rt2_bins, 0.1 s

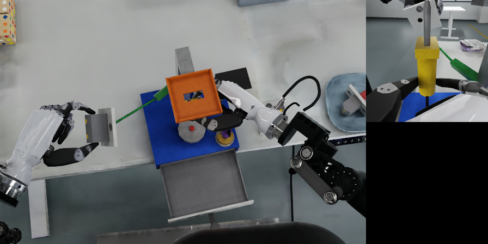R 414 -1 176, -17 97 -14, 98 18 0, 21, tips -15 123 191, -16 172 200, -26 128 150, -48 134 144, -69 139 137. L 373 190 235, 13 -96 -24, 95 5 31, 51, tips 57 120 194, 59 193 202, 60 136 146, 80 139 136, 101 145 128. Camera 95 35 1181, 29 -1 -96, -5 -100 0

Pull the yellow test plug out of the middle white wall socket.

0 128 128 128 128 128 128 243 128 128 128 128 128 128 128 128 128 128 128 128 128 128 128 128 132 120 120 133 139 166 128 128 128 128 128 128 128 128 128 128 128 128 128 128 128
